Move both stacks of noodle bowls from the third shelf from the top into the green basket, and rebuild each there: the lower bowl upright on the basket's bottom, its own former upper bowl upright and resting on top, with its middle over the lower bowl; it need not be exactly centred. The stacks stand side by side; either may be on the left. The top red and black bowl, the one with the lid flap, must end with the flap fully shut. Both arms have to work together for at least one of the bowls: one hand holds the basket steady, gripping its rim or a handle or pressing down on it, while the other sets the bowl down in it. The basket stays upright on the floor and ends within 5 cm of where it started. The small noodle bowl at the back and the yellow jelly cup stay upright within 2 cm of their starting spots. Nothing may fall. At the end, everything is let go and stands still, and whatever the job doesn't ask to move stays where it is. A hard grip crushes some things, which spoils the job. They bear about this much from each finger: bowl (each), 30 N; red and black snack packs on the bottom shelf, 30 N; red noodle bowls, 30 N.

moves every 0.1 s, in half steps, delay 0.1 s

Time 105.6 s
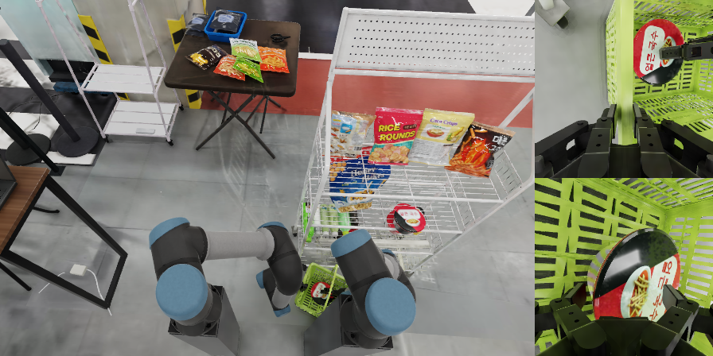C556 R593950349441579518425438523083 L553919350533593483583463458017

R510500498
R510500498
R510500498
R510500498
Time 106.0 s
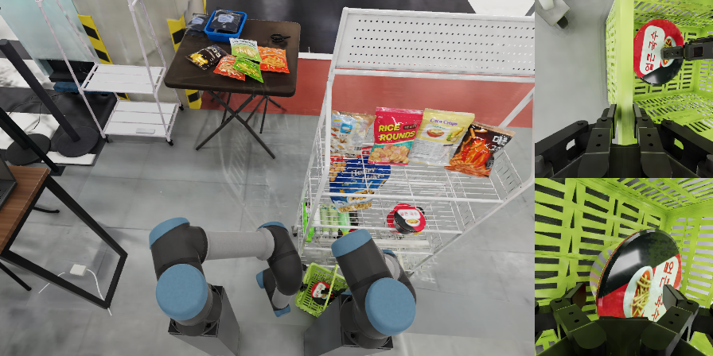C556 R593950349441579518425438523083 L553919350533593483583463458017

R510500498
R511500499
R511500499
R513500497
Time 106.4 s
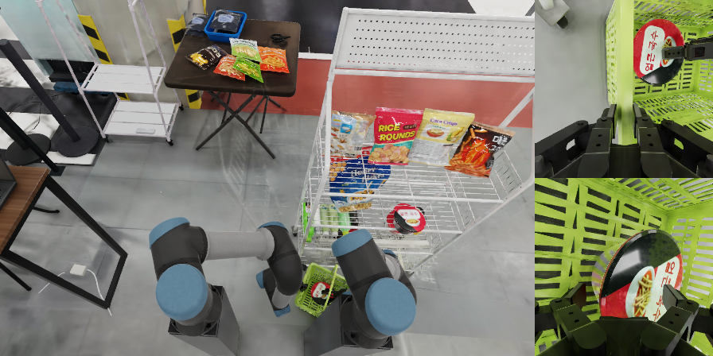C556 R594950349441579518425438523083 L553919350533593483583463458017

R511500496
R513500497
R508500499
R508500499
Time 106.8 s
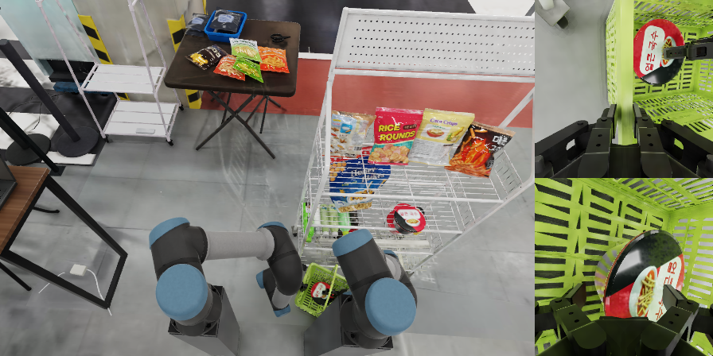C556 R595950348441579518425438523083 L553919350533593483583463458017

R506500499
R506500499
hold
hold
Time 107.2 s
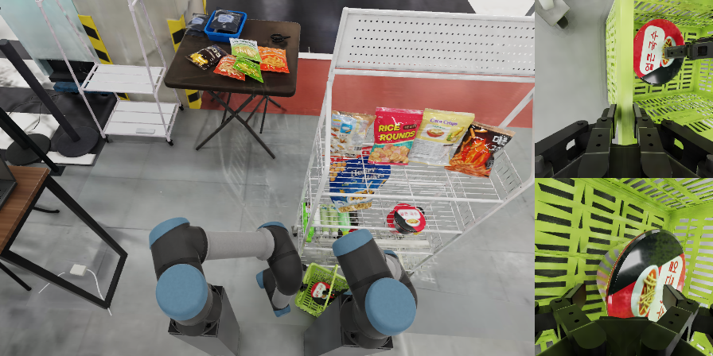C556 R596950348441579518425439523083 L553919350533593483583463458017

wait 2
R493500502
R486500504
R478500508
R475502508
R478502505
R477502502500500503500
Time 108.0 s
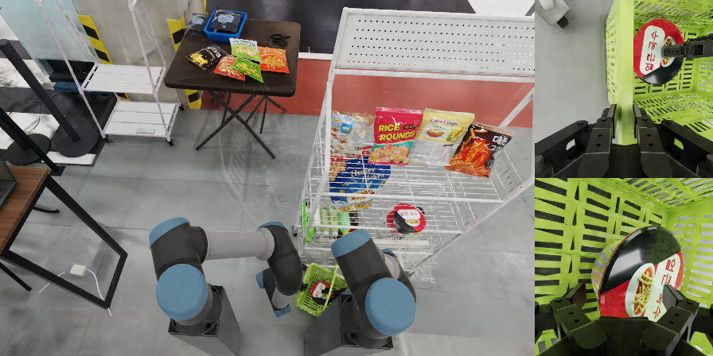C556 R594950350442579518424439523083 L553919350533593483583463458017

R476500501
R475500502
R475502502
R476502504
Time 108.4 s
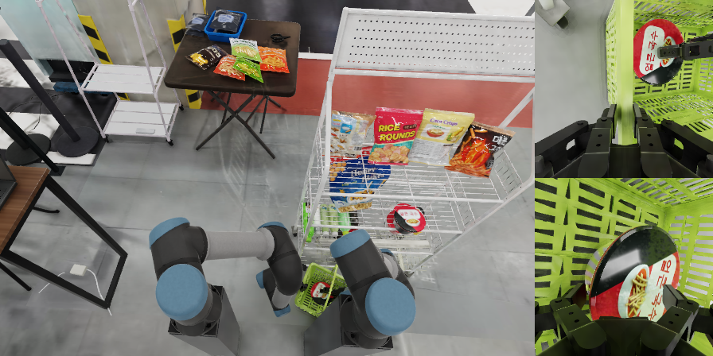C556 R592950350441579518425438523083 L553919350533593483583463458017

R476502501500500503500
R477500502
R482502500
R482502500
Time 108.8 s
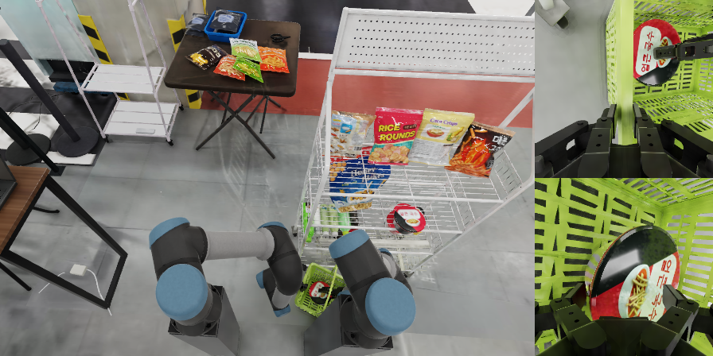C556 R590950351441578519425438523083 L553919350533593483583463458017

R483502499
R480500499
R482500500
R480500499500500503500
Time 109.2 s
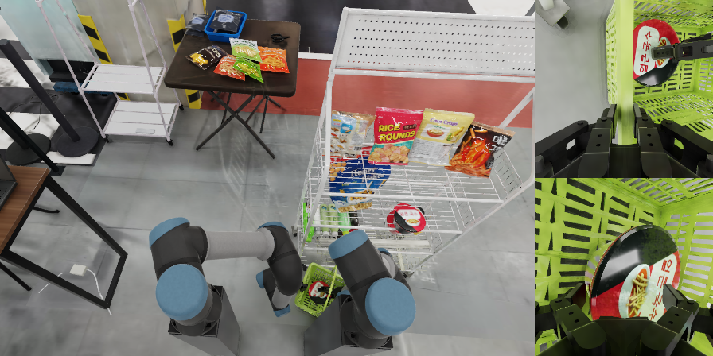C556 R589950351441579519425438523083 L553919350533593483583463458017

R482502500
R483502499
R483502499
R483500499
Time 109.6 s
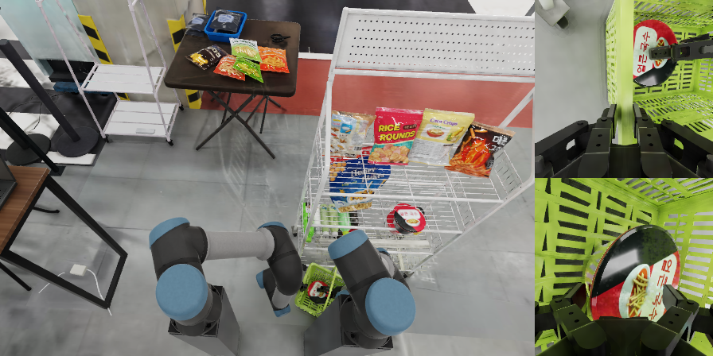C556 R588951352441578519425438523083 L553919350533593483583463458017

R482500500
R483500499
R483502499500500503500
R483502499
